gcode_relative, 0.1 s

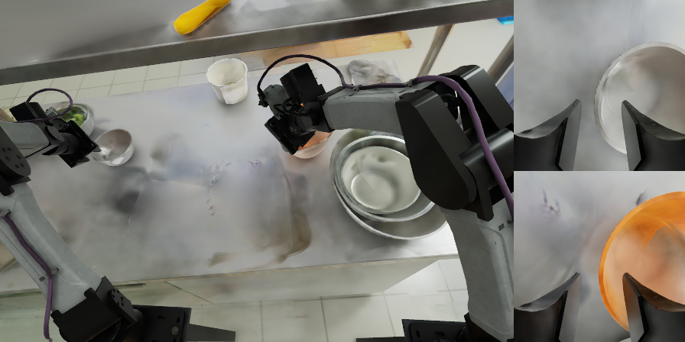R 452 1 104, 43 43 -80, 77 -63 7, 43. L 456 610 66, 57 29 -77, 63 -75 19, 42. Camera -5 -8 708, 51 13 -85, 6 -99 -12

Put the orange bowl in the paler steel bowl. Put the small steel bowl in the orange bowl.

T1 G91 G1 X-0.4 Y-0.1 Z-5.0 A-0.2 B0.3 C0.0 S39.4
T2 G91 G1 X-0.1 Y-0.6 Z-4.0 A-0.2 B0.4 C0.2 S42.4
